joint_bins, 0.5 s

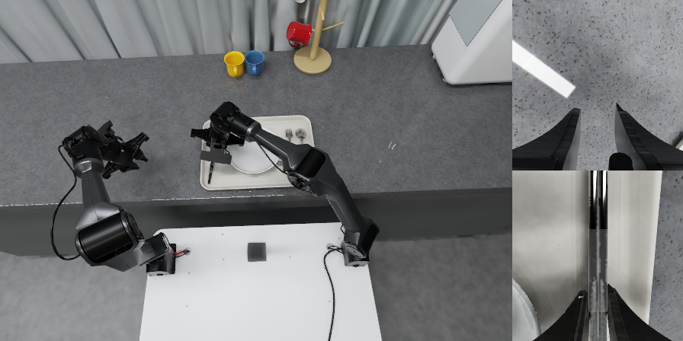R joints 55 127 -124 1 69 -119, 326 122 28, 17 26 -95, 10 96 28, 12. L joints 23 75 -60 -16 68 -12, 253 344 82, 25 -17 -95, 60 -75 29, 29. Camera -188 -5 840, 46 0 -89, -5 -100 -2

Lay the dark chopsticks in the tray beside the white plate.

128 128 128 128 128 128 0 128 128 128 128 128 128 76
